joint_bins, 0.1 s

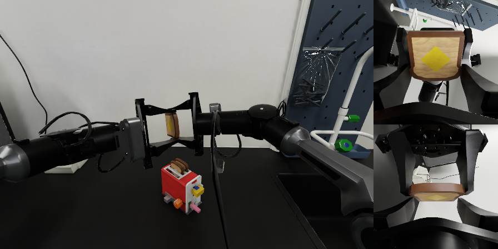R joints 19 115 -110 75 53 24, 447 18 342, 34 92 -19, 26 10 96, 75. L joints -16 97 -78 78 -46 0, 404 19 355, 40 -92 -1, 26 10 96, 68. Camera -1 -16 531, 92 0 -39, 0 -100 0

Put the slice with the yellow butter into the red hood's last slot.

124 123 135 130 132 124 223 128 128 128 128 128 128 80
